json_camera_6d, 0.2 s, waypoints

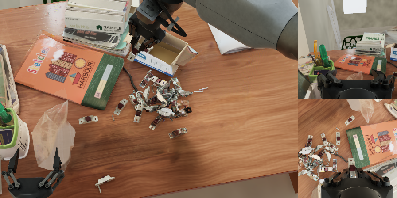R -33 -131 984, -28 38 88, -81 -58 -1, 17. L -263 122 889, -4 -76 64, 100 -2 5, 89. Camera 1006, 0 -41 -91
{"right": {"position": [-0.033, -0.131, 0.984], "rotation": [-0.510, 0.718, -0.474, -0.813, -0.582, -0.006], "gripper": 0.017}, "left": {"position": [-0.263, 0.122, 0.889], "rotation": [0.029, -0.646, -0.762, 0.999, -0.015, 0.051], "gripper": 0.089}}

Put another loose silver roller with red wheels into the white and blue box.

{"right": {"position": [-0.006, -0.181, 0.973], "rotation": [-0.533, 0.732, -0.425, -0.803, -0.596, -0.019], "gripper": 0.000}, "left": {"position": [-0.263, 0.122, 0.889], "rotation": [0.029, -0.646, -0.762, 0.999, -0.015, 0.051], "gripper": 0.089}}
